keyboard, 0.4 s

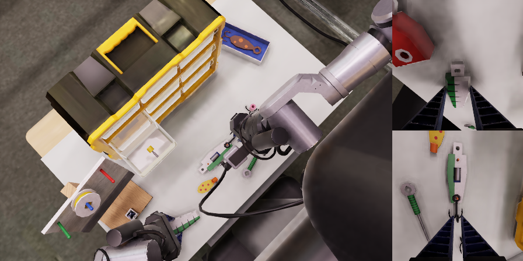R 113 952 168, -28 96 -1, -72 -20 66, 14. L -56 1002 -73, 25 96 14, -48 0 88, 41. Camera 1016, 0 98 19, 100 0 0

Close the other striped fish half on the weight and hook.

R> d21 r32 w52 k2 e10 j3 L> d26 r55 w37 q7 x41
